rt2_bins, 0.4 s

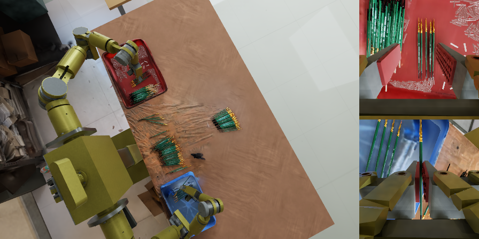R 281 -340 97, -43 20 -88, -34 87 37, 4. L 349 434 124, -20 -2 -98, -11 99 0, 48. Camera 426 -26 1287, 4 7 -100, 89 -46 0

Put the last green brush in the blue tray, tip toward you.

0 123 121 126 118 132 113 255 128 128 128 128 128 128 98
